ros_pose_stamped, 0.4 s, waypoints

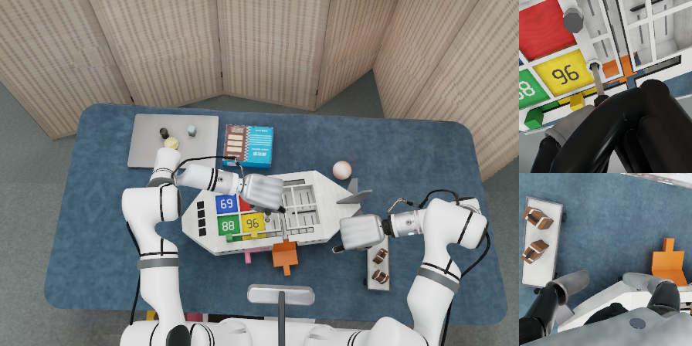R 261 -199 199, -18 6 -98, -15 98 9, 35, tips 2 96 125, -7 128 147, -14 80 85, -30 80 74, -46 82 67. L 354 26 227, -28 -13 -95, -15 -97 18, 17, tips 7 98 118, 27 115 142, 22 86 74, 40 82 70, 57 84 61. Camera -16 50 1337, 40 0 -92, 3 -100 1
right_pose: {position: {x: 0.2608, y: -0.1993, z: 0.1991}, orientation: {x: 0.079, y: -0.992, z: -0.037, w: 0.089}}
right_gripper: {position: 0.0355}
right_thumb: {thumb_x: 0.0025, thumb_y: 0.0957, thumb_z: 0.1250}
right_index: {index_x: -0.0075, index_y: 0.1277, index_z: 0.1466}
right_middle: {middle_x: -0.0135, middle_y: 0.0804, middle_z: 0.0853}
right_ring: {ring_x: -0.0299, ring_y: 0.0804, ring_z: 0.0741}
right_little: {little_x: -0.0465, little_y: 0.0820, little_z: 0.0667}
left_pose: {position: {x: 0.3537, y: 0.0262, z: 0.2272}, orientation: {x: 0.984, y: -0.085, z: -0.136, w: 0.079}}
left_gripper: {position: 0.0175}
left_thumb: {thumb_x: 0.0071, thumb_y: 0.0984, thumb_z: 0.1185}
left_index: {index_x: 0.0273, index_y: 0.1151, index_z: 0.1424}
left_middle: {middle_x: 0.0216, middle_y: 0.0862, middle_z: 0.0736}
left_ring: {ring_x: 0.0403, ring_y: 0.0818, ring_z: 0.0696}
left_little: {little_x: 0.0568, little_y: 0.0836, little_z: 0.0614}

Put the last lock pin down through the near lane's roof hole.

right_pose: {position: {x: 0.2607, y: -0.1992, z: 0.1990}, orientation: {x: 0.080, y: -0.992, z: -0.037, w: 0.088}}
right_gripper: {position: 0.0400}
right_thumb: {thumb_x: 0.0025, thumb_y: 0.0962, thumb_z: 0.1243}
left_pose: {position: {x: 0.3530, y: 0.0264, z: 0.2083}, orientation: {x: 0.984, y: -0.085, z: -0.136, w: 0.079}}
left_gripper: {position: 0.0000}
left_thumb: {thumb_x: 0.0071, thumb_y: 0.0984, thumb_z: 0.1186}
left_ring: {ring_x: 0.0404, ring_y: 0.0817, ring_z: 0.0697}
left_little: {little_x: 0.0568, little_y: 0.0836, little_z: 0.0615}
